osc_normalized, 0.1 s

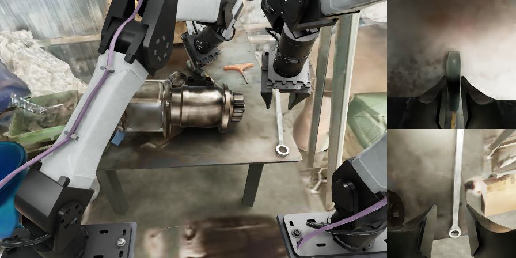R 277 -183 65, 41 -11 -91, -20 -98 3, 43. L 533 -5 24, 64 38 -67, 55 -83 5, 20. Camera -181 24 428, 73 -2 -69, -5 -100 -2

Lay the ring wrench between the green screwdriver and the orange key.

[0.004, 0.003, 0.000, 0.001, 0.002, 0.005, 0.01, -0.002, -0.001, 0.005, 0.002, 0.004, -0.004, 1.00]
